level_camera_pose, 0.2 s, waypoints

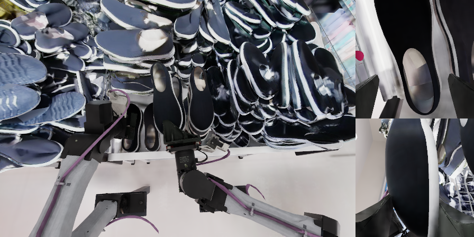R -17 439 145, -14 -3 99, 9 99 4, 42. L -208 593 182, 6 81 59, 99 4 -17, 79. Camera 764, 2 94 35, 100 -3 0
R496610286486497599509599504042 L448648295506581559599504483079

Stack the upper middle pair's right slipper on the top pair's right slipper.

R500616290501497600503600503027 L446656295495585552600503506080
